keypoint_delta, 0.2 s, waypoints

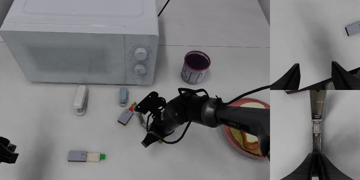R 81 673 303, -18 97 17, 70 1 72, 7. L -299 531 198, 10 94 32, 95 1 -33, 43. Camera 708, 2 83 56, 100 -2 0

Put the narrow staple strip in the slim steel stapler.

R500500500503500503497500497 L500500500504500498495500501
